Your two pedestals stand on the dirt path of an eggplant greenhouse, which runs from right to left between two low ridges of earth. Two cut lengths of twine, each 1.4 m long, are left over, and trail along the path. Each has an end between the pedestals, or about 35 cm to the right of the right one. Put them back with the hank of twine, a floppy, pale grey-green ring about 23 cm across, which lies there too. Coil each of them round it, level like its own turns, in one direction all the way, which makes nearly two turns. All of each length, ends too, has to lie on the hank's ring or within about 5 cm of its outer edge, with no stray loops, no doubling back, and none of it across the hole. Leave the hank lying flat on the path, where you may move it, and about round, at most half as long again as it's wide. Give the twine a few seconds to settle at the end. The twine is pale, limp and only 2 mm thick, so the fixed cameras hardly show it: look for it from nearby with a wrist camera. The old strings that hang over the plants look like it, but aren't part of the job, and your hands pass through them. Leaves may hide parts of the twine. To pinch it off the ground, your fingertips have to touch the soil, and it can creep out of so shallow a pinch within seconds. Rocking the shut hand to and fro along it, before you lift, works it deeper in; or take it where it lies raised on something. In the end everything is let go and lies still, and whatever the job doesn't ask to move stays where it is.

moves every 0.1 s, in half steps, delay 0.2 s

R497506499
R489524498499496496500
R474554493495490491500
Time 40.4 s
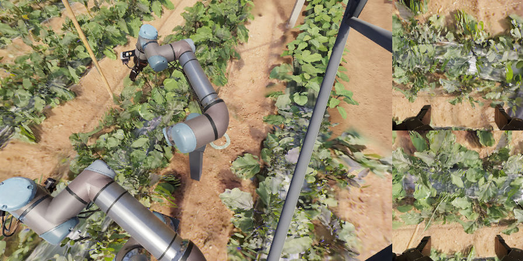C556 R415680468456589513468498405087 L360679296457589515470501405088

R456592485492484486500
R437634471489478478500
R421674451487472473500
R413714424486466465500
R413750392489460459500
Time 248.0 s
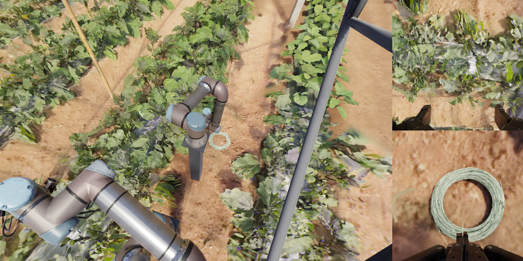C556 R544915533524597500495502400002 L360679296457589515470501405088

R503532463499506496498
R503532463
R503526469
R505526468499504496498
R507528469
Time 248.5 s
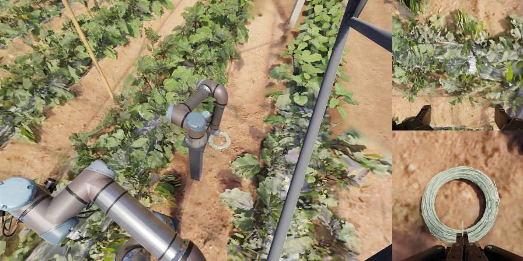C556 R544920528525597499492501400002 L360679296457589515470501405088

R509530467499504496498
R510530466499504496498
R512532463499506496498
R512532463499506496498
R512532463499506496498
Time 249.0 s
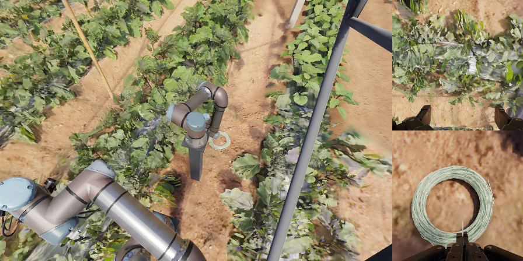C556 R544924523527596498490501400002 L360679296457589515470501405088

R510526470500504496498
R513526472500504496498
R515526473500504496498
R519530471498504494498
R520532469498504494498
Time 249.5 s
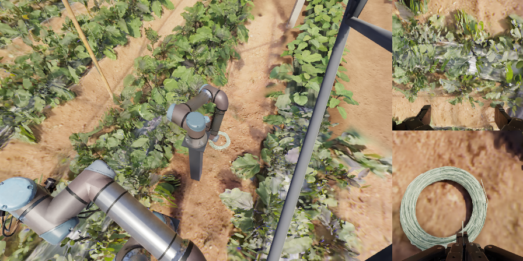C556 R546928517529596497488500401002 L360679296457589515470501405088

R520532469498504494498
R520532469498506494498
R522532468498506494498
R518526474500504496498
R520528475500504496498
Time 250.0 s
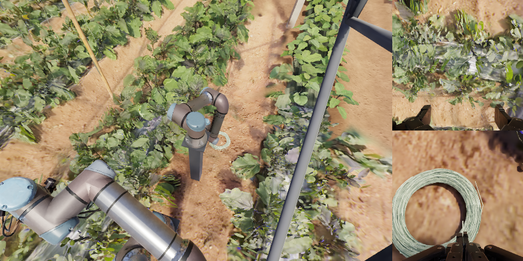C556 R548933513531595495486500401002 L360679296457589515470501405088

R521528477
R525530475499504496498
R527532475499506496498
R527532475499506496498
R527532475499506496498
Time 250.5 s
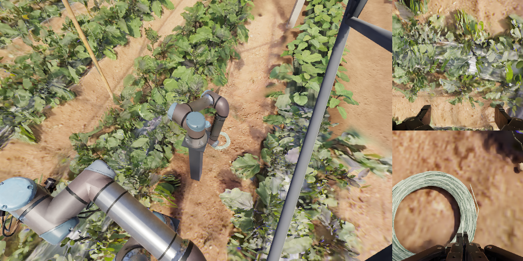C556 R551937509533594494484500401002 L360679296457589515470501405088

R525532475499506496498
R522528479500504496498
R522526481
R522524485500504496498
R521524488
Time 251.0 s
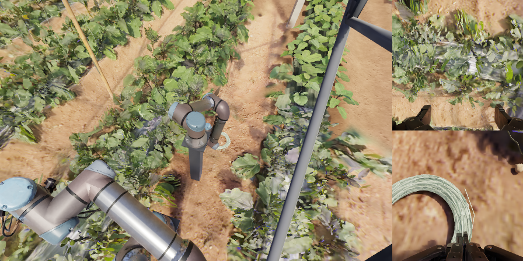C556 R555942505535594493481499402002 L360679296457589515470501405088

R522522489
R520520490
R518518491
R516518492499502498498
R514516492
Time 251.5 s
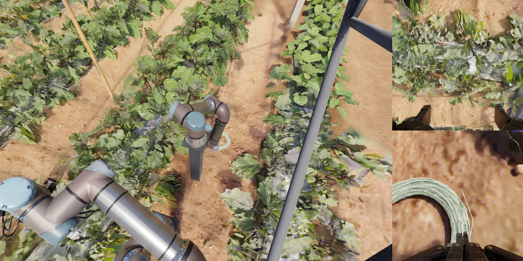C556 R558945503536593492480500402002 L360679296457589515470501405088

R512514493
R512512493
R510512494
R510510494499502498498
R509510495
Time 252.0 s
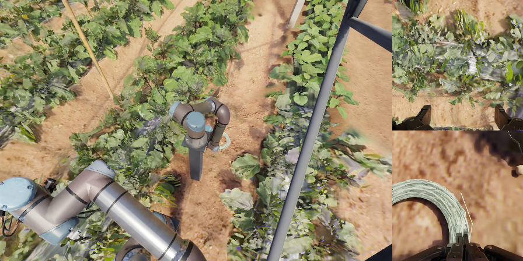C556 R559948502537593492479500402002 L360679296457589515470501405088

R509508496
R507508497
R507508497
R507508497
R507508495
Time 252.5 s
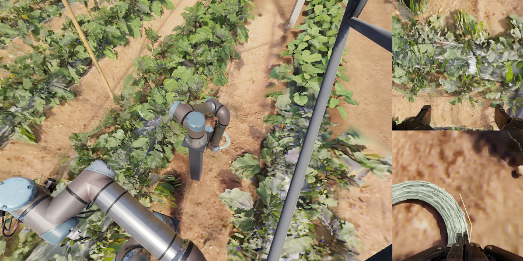C556 R561949502537592492478500402002 L360679296457589515470501405088

R507506495
R507506495
R507506497500502500498
R506506498
R506506498
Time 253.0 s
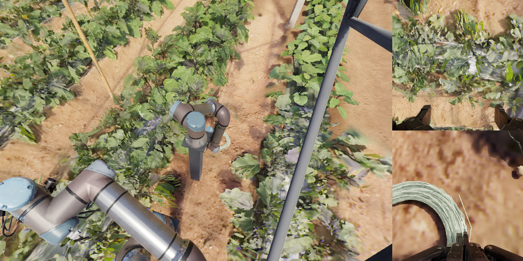C556 R561950501537592491478500402002 L360679296457589515470501405088

R506506498
R506506498499502498525
R504504499499502498525
R504502499499502498525
R502502499500500500525
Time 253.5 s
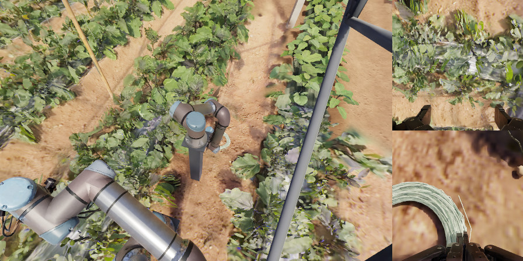C556 R562951501537592491478500403002 L360679296457589515470501405088

R500502500500500500517
hold
hold
hold
hold
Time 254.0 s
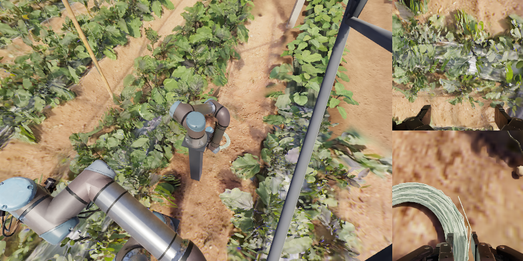C556 R562951501538592491477500403027 L360679296457589515470501405088

hold
hold
hold
hold
hold
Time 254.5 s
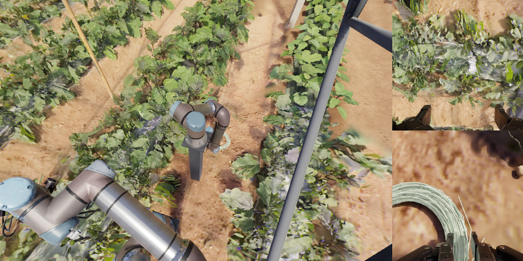C556 R562951501538592491477500403027 L360679296457589515470501405088

hold
hold
hold
hold
hold
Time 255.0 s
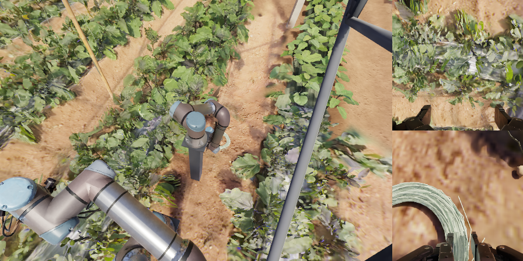C556 R562951501538592491477500403027 L360679296457589515470501405088

hold
hold
hold
hold
hold
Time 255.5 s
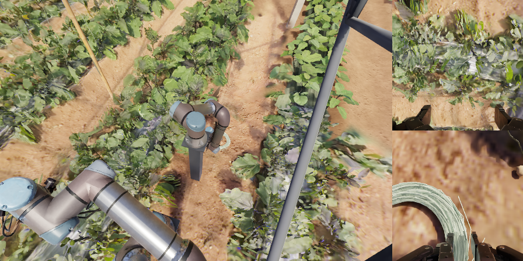C556 R562951501538592491477500403027 L360679296457589515470501405088

hold
hold
hold
hold
hold
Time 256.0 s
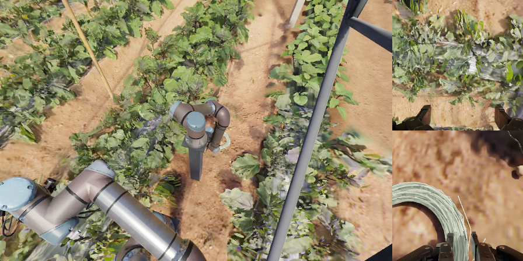C556 R562951501538592491477500403027 L360679296457589515470501405088

hold
hold
hold
hold
hold
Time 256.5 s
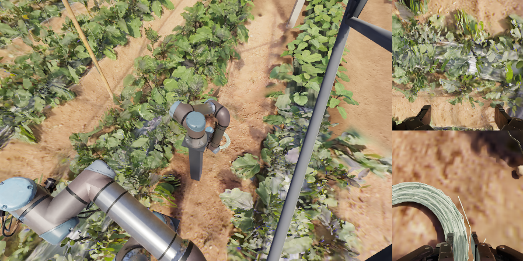C556 R562951501538592491477500403027 L360679296457589515470501405088

hold
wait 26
R502492510501500504500
R504472537504498511500
R502440570507498523500
R495402603507498536500
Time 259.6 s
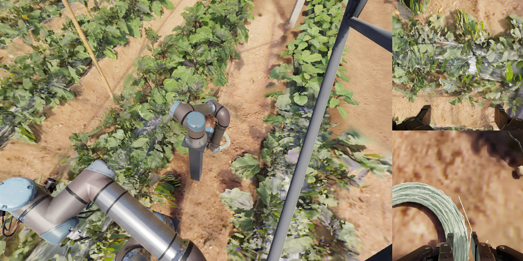C556 R562951501537592491477500403027 L360679296457589515470501405088

R483364627509498546500
R468332633511500551500
R452316626512500553500
R444320605511502550500
R448352576507502540500
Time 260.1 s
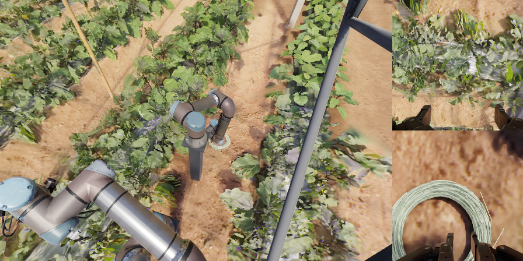C556 R562936517520598496478500402027 L360679296457589515470501405088

R461398548505502528500
R475438525502502516500
R485468510501500508500
R491484504
R494492500
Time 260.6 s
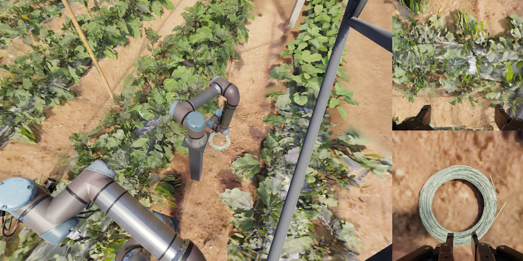C556 R555916528501600500477500403027 L360679296457589515470501405088

R496496500
hold
hold
hold
hold
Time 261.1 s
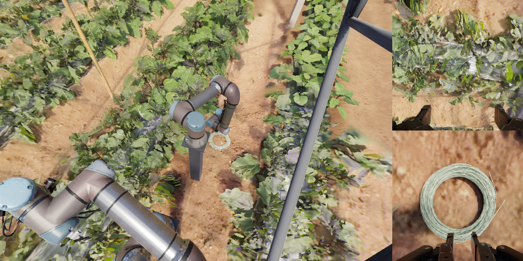C556 R555914528500600500477500403027 L360679296457589515470501405088

hold
hold
hold
hold
hold
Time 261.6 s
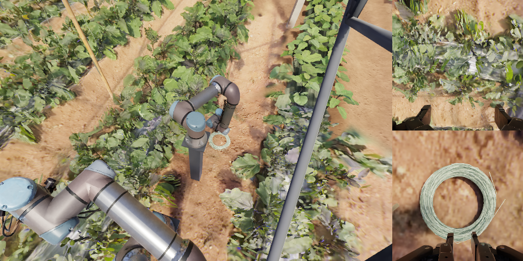C556 R554914528500600500478500403027 L360679296457589515470501405088

hold
hold
hold
hold
hold
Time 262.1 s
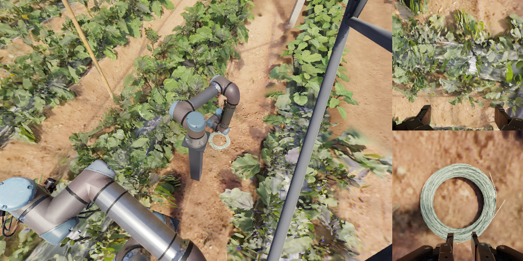C556 R555914528500600500478500403027 L360679296457589515470501405088

hold
hold
hold
hold
hold
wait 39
done
